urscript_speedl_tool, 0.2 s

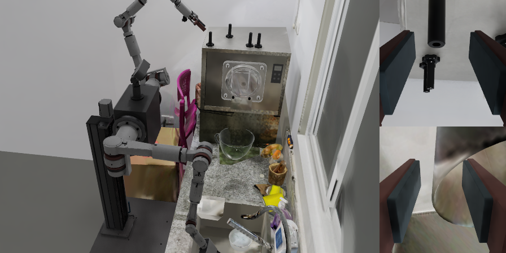R 162 1551 1039, 50 86 -6, 24 -7 97, 30. L 73 663 1941, 71 70 3, -4 0 100, 39. Base. Head 3 41. Camera 1631, 0 56 83, 100 0 0

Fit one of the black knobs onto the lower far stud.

speedl(in_tool([-0.058, 0.010, -0.154, 0.00, 0.06, 0.00]), a=5) # right
rq_move(140) # right
speedl(in_tool([0.000, 0.000, 0.000, 0.00, 0.00, 0.00]), a=5) # left
rq_move(126) # left
set_base([0.000, 0.000, 0.00])
set_head([0.00, 0.00])
